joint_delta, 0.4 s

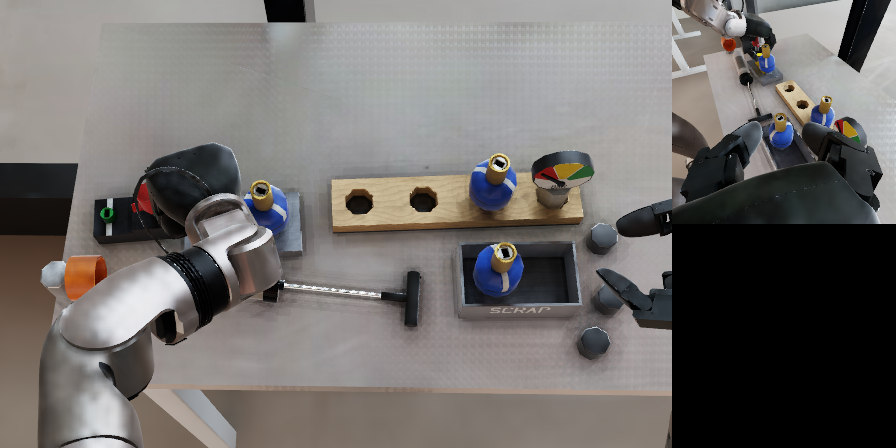R joints 2 -24 -25 -33 -14 52 33, 270 -219 185, 39 82 -42, 90 -43 -1, 37, tips -13 59 130, -14 105 127, -47 42 59. L joints -60 25 -80 28 -22 69 28, 362 153 48, -1 6 -100, 97 22 1, 17, tips 5 72 123, 7 96 129, 45 42 56. Camera 8 -4 865, 39 4 -92, 2 -100 -3

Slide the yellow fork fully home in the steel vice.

R500500500500500500500505t500501500i500500500 L495476500514499509498490
